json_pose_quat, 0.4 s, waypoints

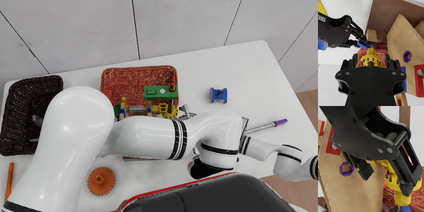R 370 -96 107, 62 74 -27, 77 -64 0, 22. L 353 -64 175, 50 4 -86, -9 100 -1, 59. Camera 112 38 792, 44 -10 -89, -21 -98 0
{"right": {"position": [0.370, -0.096, 0.107], "rotation": [0.257, -0.723, -0.335, -0.547], "gripper": 0.022}, "left": {"position": [0.353, -0.064, 0.175], "rotation": [0.261, -0.044, 0.964, 0.009], "gripper": 0.059}}

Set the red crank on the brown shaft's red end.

{"right": {"position": [0.361, -0.107, 0.111], "rotation": [0.257, -0.722, -0.336, -0.547], "gripper": 0.023}}
